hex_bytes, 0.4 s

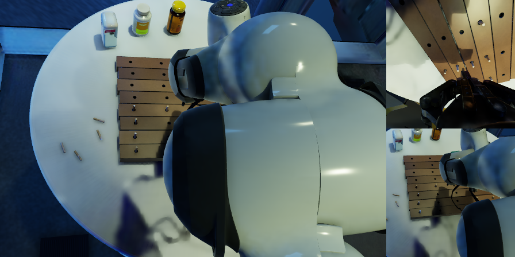R 270 756 483, 33 94 -10, 30 0 96, 4. Camera 850, 19 85 49, 98 -21 0

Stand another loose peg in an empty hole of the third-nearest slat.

A137A47727D35B67B6FFF
